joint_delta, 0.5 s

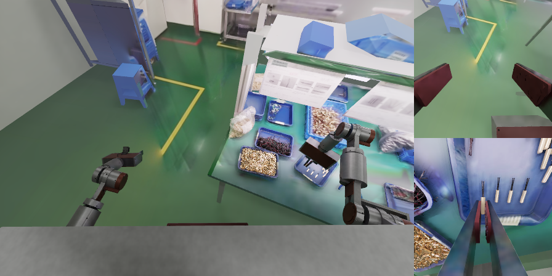R joints 124 -74 -73 -59 4 96 24, 490 -539 53, 0 1 -100, -74 -67 -1, 5. L joints -81 -90 104 -100 15 45 -19, 549 405 78, 73 -1 -68, 0 -100 2, 84. Torso joints 192. Base. Camera 62 2 886, 59 0 -81, 0 -100 0

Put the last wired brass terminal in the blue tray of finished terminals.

R498502501552500447497496
